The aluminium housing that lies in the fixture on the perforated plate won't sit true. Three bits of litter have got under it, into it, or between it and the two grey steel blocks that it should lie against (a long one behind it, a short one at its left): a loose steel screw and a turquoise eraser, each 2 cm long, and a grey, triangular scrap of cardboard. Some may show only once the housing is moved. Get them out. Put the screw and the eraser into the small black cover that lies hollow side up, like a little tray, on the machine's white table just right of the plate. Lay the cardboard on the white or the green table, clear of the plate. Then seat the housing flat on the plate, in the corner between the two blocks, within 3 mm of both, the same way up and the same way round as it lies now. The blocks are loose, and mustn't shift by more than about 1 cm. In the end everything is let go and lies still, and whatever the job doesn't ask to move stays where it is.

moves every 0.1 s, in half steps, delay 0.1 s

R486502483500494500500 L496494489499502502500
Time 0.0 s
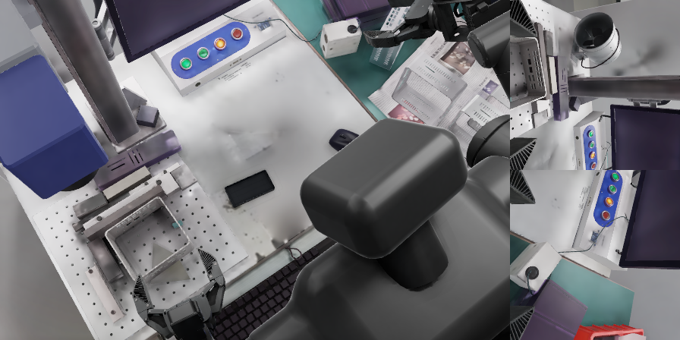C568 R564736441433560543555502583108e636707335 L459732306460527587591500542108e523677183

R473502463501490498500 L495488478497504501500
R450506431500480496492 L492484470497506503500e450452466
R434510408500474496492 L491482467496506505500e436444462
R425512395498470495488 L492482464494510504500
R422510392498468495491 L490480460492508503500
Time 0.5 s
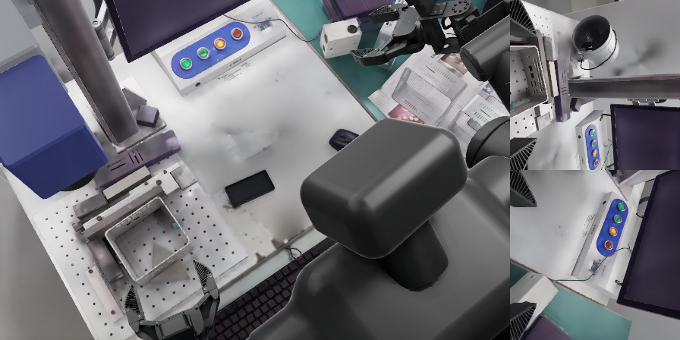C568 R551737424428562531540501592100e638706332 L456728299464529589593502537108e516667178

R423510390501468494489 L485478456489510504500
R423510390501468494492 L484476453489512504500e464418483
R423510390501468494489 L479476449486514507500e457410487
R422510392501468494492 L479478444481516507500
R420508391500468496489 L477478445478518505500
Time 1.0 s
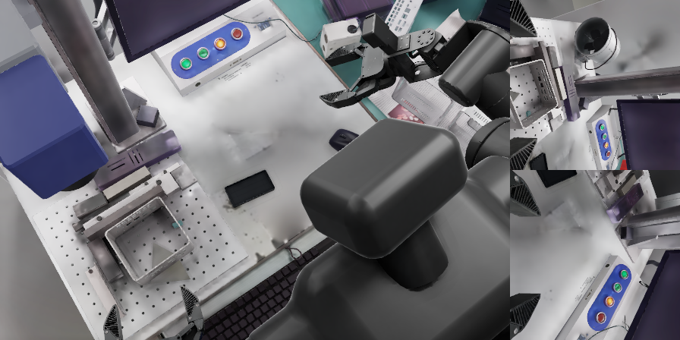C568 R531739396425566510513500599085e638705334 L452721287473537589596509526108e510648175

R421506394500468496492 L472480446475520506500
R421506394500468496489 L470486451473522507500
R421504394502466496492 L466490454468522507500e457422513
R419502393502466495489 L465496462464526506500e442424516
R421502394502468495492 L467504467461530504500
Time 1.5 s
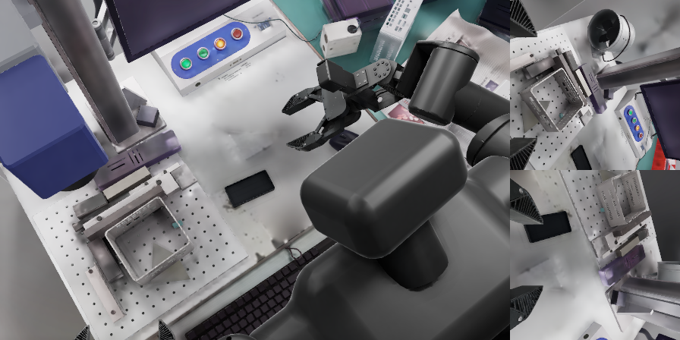C568 R511742368429569489485500599071e630706344 L445718275488558581599517502108e501630177

R416500394502468496489 L463508479458530505500
R417502392501468498492 L462510487456530504500
R416502394502466496489 L464514497457530502500
R420504395500466496492 L464520501457530502500
R418504399502460496486 L469522510460530501500
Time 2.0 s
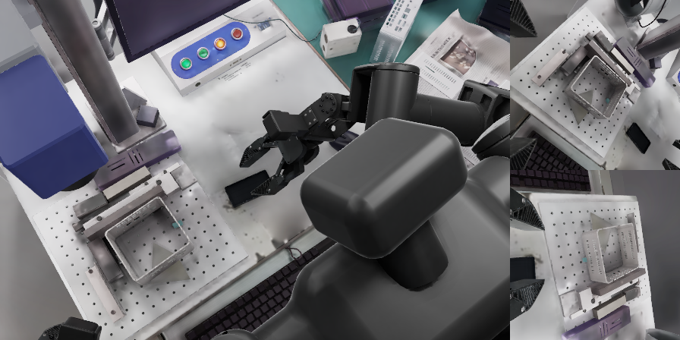C568 R491743341437572470458501591056e609710355 L436722272506584553595512470108e479621183

R419512404502456495489 L471522515462528500500
R413522410502474496491 L474524519465526499500
R409528415503492499500 L475524521468524498500
R414538415 L477522522470520497500
R414542423 L479522521475518497500
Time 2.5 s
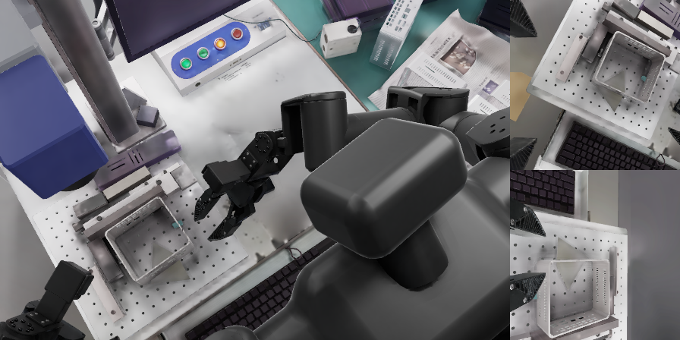C568 R469749319446574460441501581044e583712357 L430728275516596521586497449108e453625195

R435536444 L485520519478516499500
R453526459 L485518518481514498500
R476516485 L487516518484512497500
R494504495 L488518517484510497500
Re497492512 L495510511492506499500
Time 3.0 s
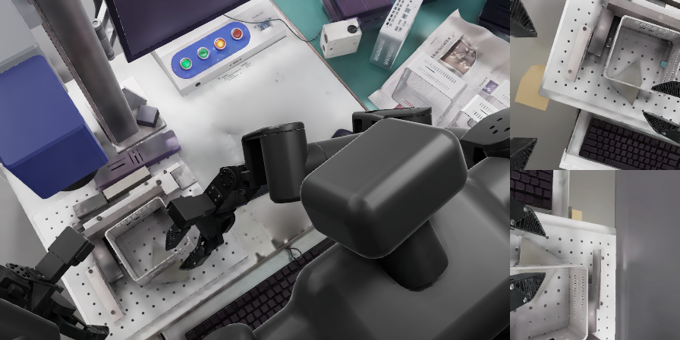C568 R459755310446574459441502581044e571714350 L426733279519598501578486440108e439634204

Re497492512 L500504504
R499502506
R498502504
R501502498
hold
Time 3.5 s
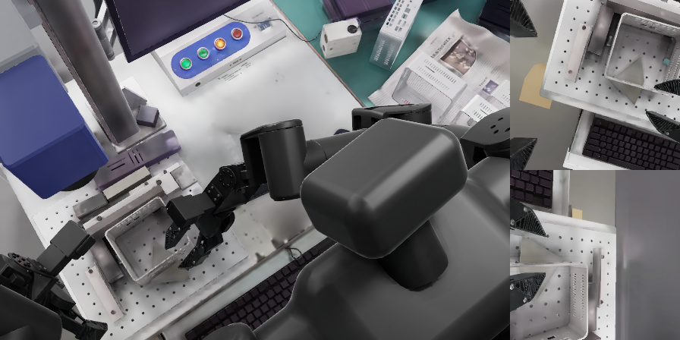C568 R459755310446574459441502581044e571714351 L426733280519598501578485439108e436637206

hold
hold
hold
R486516496500500500490
R473532492501500498490
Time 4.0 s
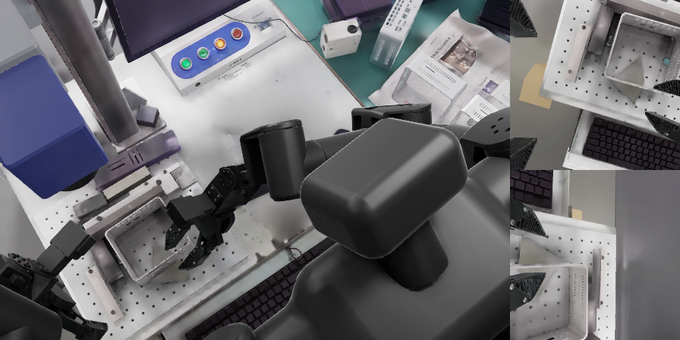C568 R458756310446574459441502581041e570714351 L426734280519598501578485439108e436637206

R468540488501500498483
R466538487500500500487
R478534490500500500484
R486528492501500498490
R494518493501500498478e492494503
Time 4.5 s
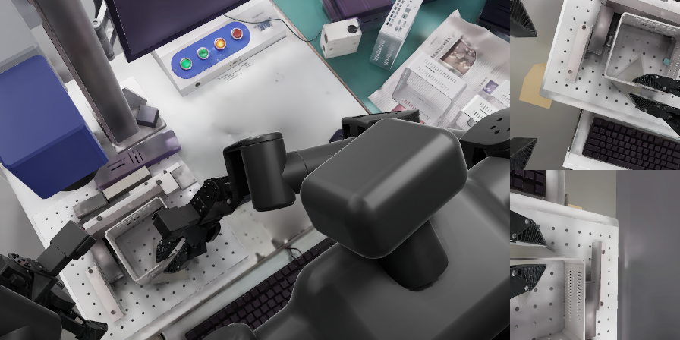C568 R451765308447574460441502581019e566714348 L426734280519598501578485439108e436637206

R498506495500500500482e496494509
R499500502500500500490
hold
hold
hold
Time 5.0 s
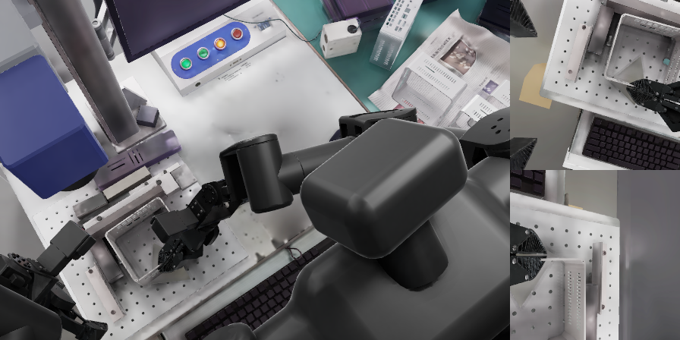C568 R451766307447574459441502581003e567713350 L426734280519598501578485439108e436637206

R505482502499500502498
R510462502
R537450519498500505498
R561450534498500510498
R591470561499502508498
R605478563498500505498
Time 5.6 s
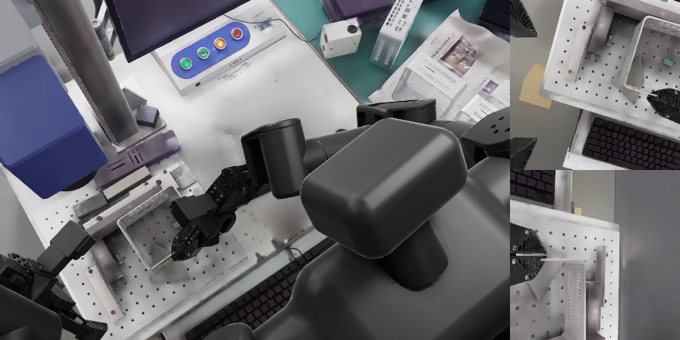C568 R464757314444572458441501581003e580712355 L426734280519598501578485439108e436638206

R608488571
R607494573
R605500579 L501512516499504502492
R602502584 L504524530500506504492
R598502589 L509544557502512505478
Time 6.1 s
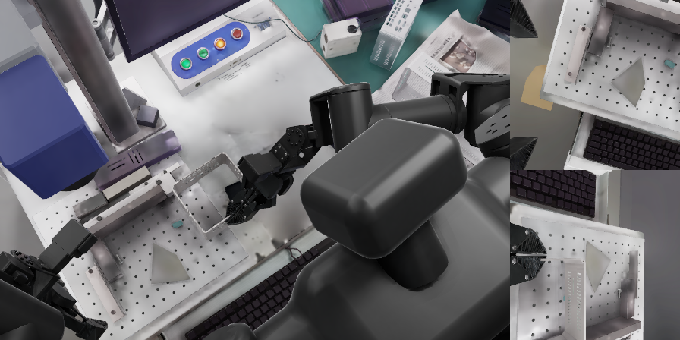C568 R491756334443571458441501581003e610702363 L426736282517599500577487438104e434645209

R595500591500504500498 L513558574500516509481
R592500597 L519570588503516508468
R591502599 L521574593503516508476
R590502601 L517570578501516507467
R591502599 L514562570503518508477
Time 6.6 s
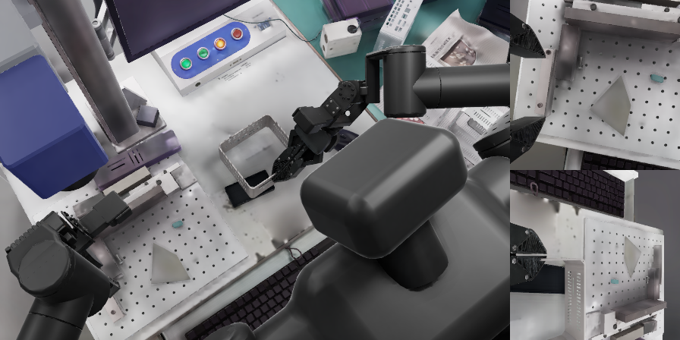C568 R514756357442570458442501581003e632686364 L428753303507600499568495426063e430673222

R589502598501504498498 L503562556502514510476
R587502594e535458490 L504568548499512506485
R565502569e522476490 L499558535500508504484
R546502549 L496546524500506504490
R521500521 L495522511501504503494
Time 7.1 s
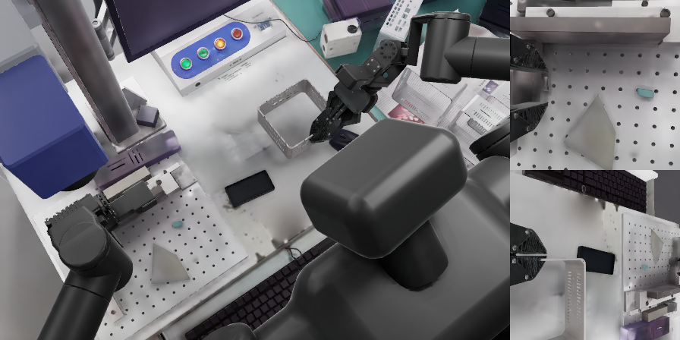C568 R533757377443571459443501582003e640676363 L427768313501600500560499420034e431685232

R505498509 L499506506
R496496498
R496496498
R497496497
R497496497
R496496498
R498496499
hold
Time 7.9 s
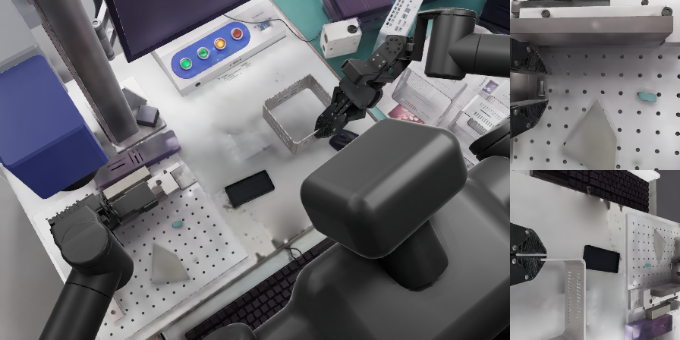C568 R534757378442571459443501582003e640675363 L427769314501600500560500420033e431686233

hold
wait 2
L501514498500502500500
L500528496500504500500
L503536493
L502534495
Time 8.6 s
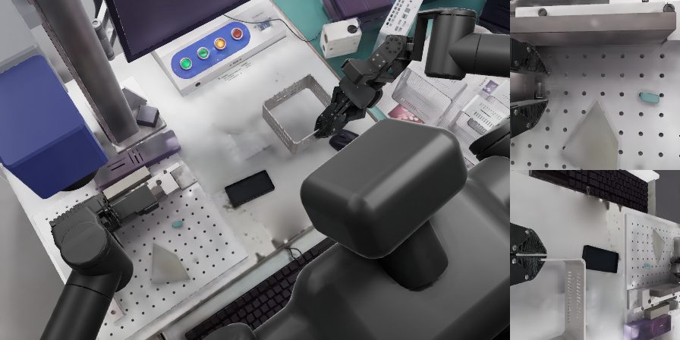C568 R534756378442571459443501582003e640675363 L427773314500600501558501419033e432687233

L504520495498500499480
L502510495498500499480
L501504498500500500485
L501504498500500500494
L502504496498500499494
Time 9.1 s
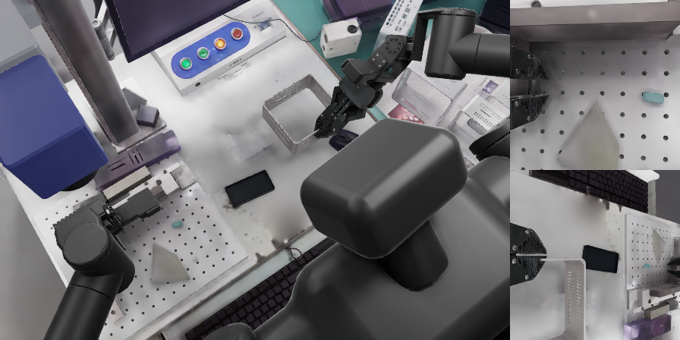C568 R534756378442571459443501582003e640675363 L427775314500600501558501419019e432688234

L502504496498500499494
L502502496498500499504
L502502496
L502502496
L502502496
L511482501500504500500
L521462507500508500500
L549458533501514503500
L573468551501518503500
L607484564503522499500
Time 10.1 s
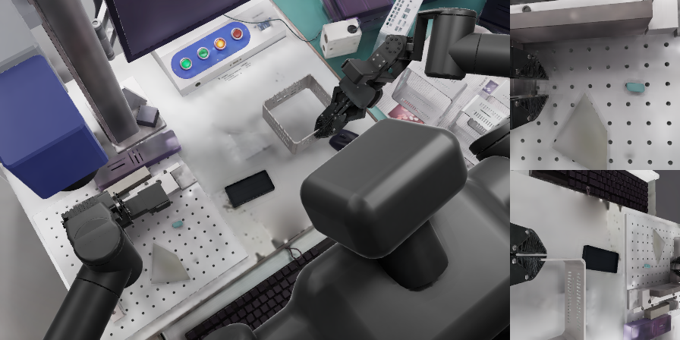C568 R534756378442571459443501582003e640675363 L437769318500600499551499414019e432689240

L612492568503522499500
L618496569501522498500
L615494570502522501500
L613496571502522501500e520506610
L613496569502522501500e525496615
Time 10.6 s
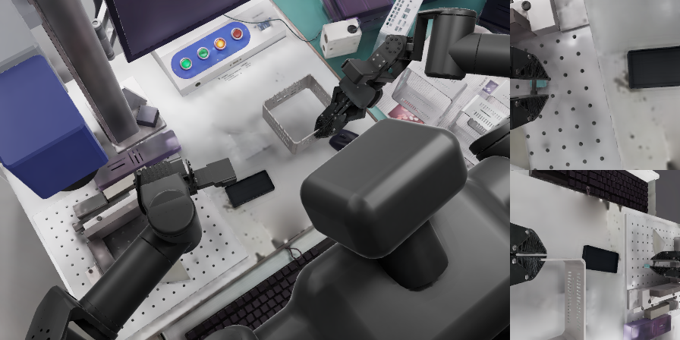C568 R534756378442571459443501582003e640675363 L467769335501600499533499406019e438696261

L605494570501522503500
L604496567502522501500
L581504554502516501500
L563510540502512501500e532490565
L540524527501506503500e523492546
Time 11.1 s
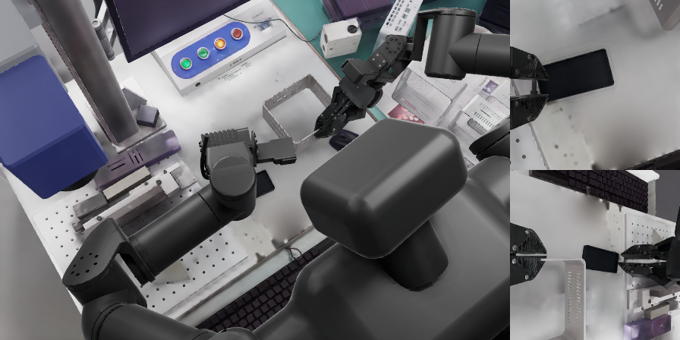C568 R534756378442571459443501582003e640675363 L491771349502600500517499402019e446697282

L522530523
L509522509
L504508500
hold
hold
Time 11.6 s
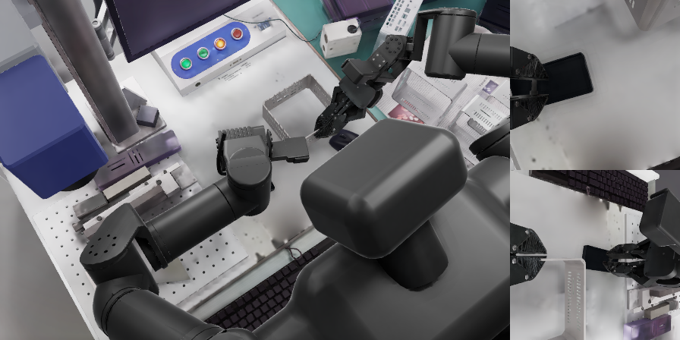C568 R534756378442571459443501582003e640675363 L494775352500600500517500401019e450697287

hold
L499498502501500498514
L499498502501500498513
L489480495500496500510
L481464489500494500500
L446468478502488501500
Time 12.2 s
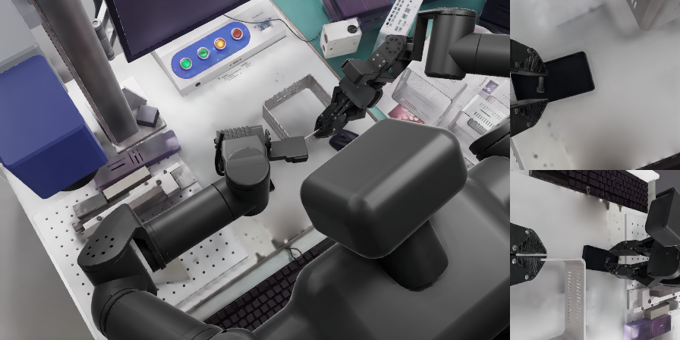C568 R534756378442571459443501582003e640675363 L493771350500600500519499402031e447696284

L420478464502482501500
L400490450500480500496e439472431
L396496444500480500500e442472419
L392496448500480500494
L402500449500482500500
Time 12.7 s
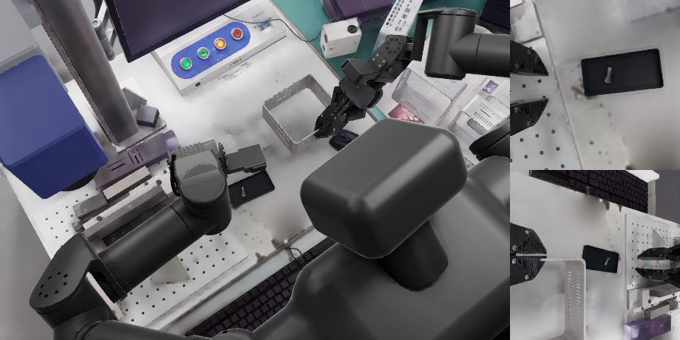C568 R534756378442571459443501582003e640675363 L468769338500600500535500406028e436691270

L426500460500486500500
L450500471501490498500
L475498488
L491498496
hold
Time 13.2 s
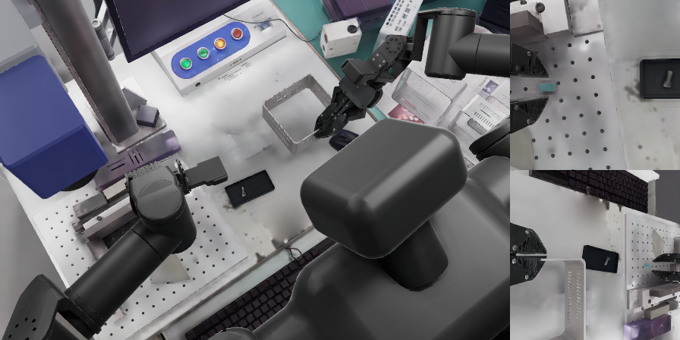C568 R534756378442571459443501582003e640675363 L457769332500600500542500409025e431689258

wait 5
L500514500
L498526499
L499532497
L501528498
L501516498500500500481
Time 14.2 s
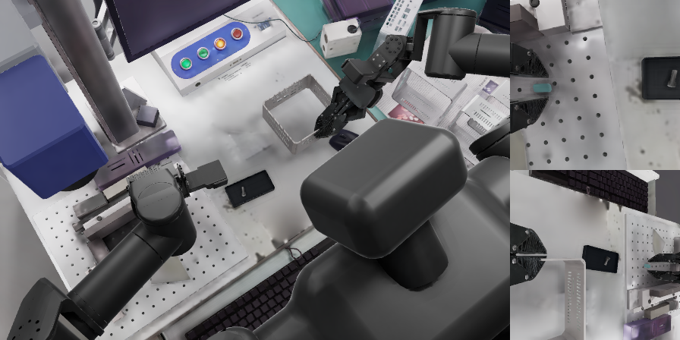C568 R534756378442571459443501582003e640675363 L457774332501600501542500409025e432690258

L500508500499500502481
L499502502499500502487
hold
hold
hold
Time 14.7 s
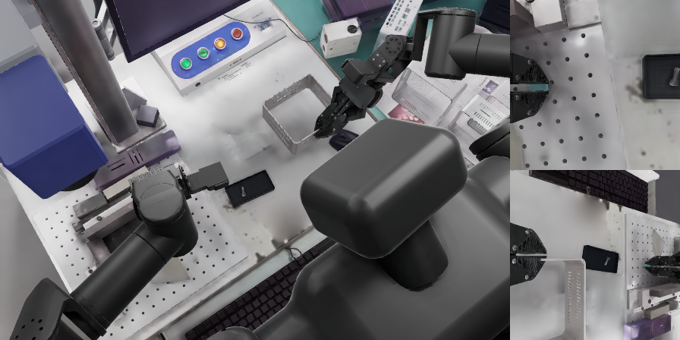C568 R534756378442571459443501582003e640675363 L457775332500600500542500409010e433691259

L508480506500504500500
L517460510500506500500
L551460532502512501500
L581472548502516501500
L608486558500520500500
L611494561500520500500
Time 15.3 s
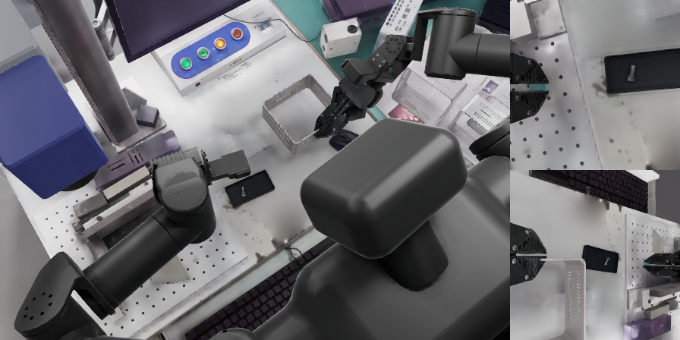C568 R534756378442571459443501582003e640675363 L472768340501600500531500405010e437691271

L612500562500518500500
L607500560499516502500e560498600
L586506548499514502504e554496579
L562512542501512503490
L539528525500506500490
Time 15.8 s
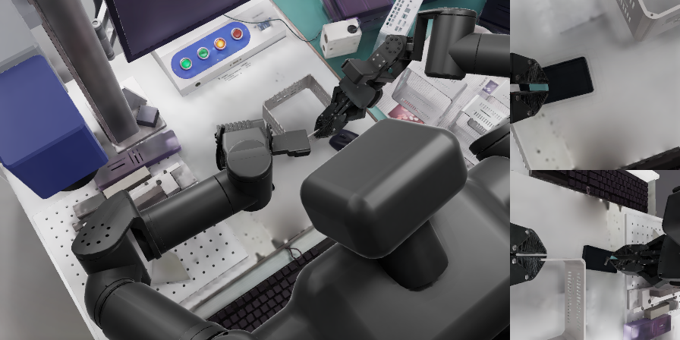C568 R534756378442571459443501582003e640675363 L497770353500600500518500402010e449693291

L528536515500502500504
L512526503
L506508501
L500502500500500500490
hold
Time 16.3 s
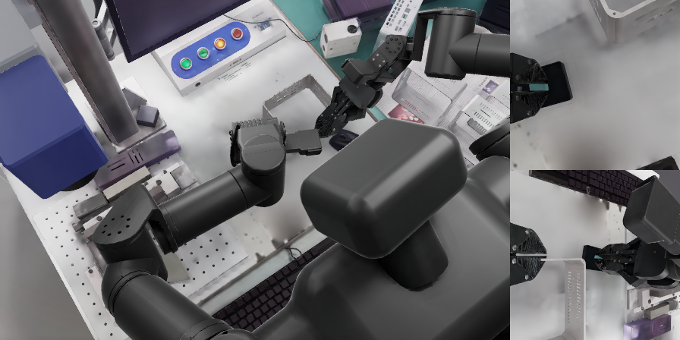C568 R534756378442571459443501582003e640675363 L501774355500600500517500401010e454695294

L500502500500500500504
hold
L500500500500500500490
L500500500500500500514
L500498500500500500514
